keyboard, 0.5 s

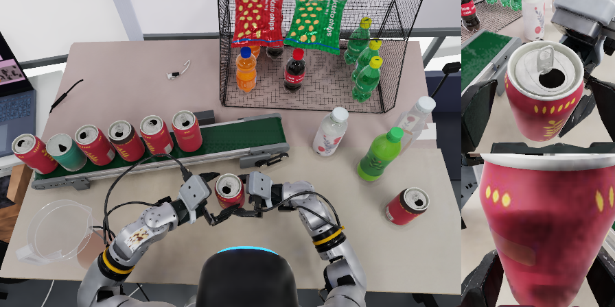R -35 743 285, -96 26 10, 8 -7 99, 66. L -42 683 273, 80 32 51, 53 4 -85, 81. Camera 853, -4 88 47, 100 4 0

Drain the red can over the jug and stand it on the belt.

R> x16 L> d10 f5 w6
